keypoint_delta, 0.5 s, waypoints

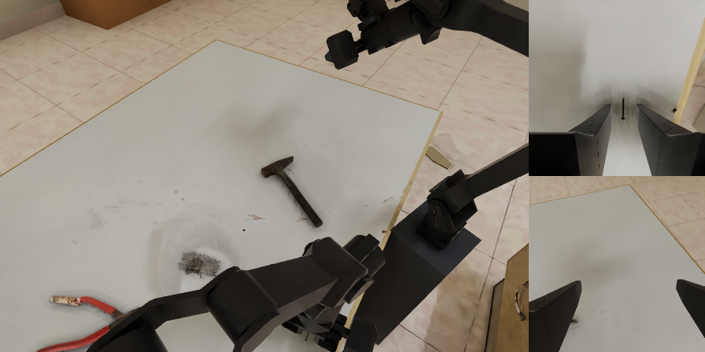R 174 343 667, -44 64 63, 81 -2 59, 86. L 79 611 169, -2 100 -2, 89 1 -45, 21. Camera 625, 0 75 66, 100 0 0

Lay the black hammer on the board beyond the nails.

L500486500528500485473500513
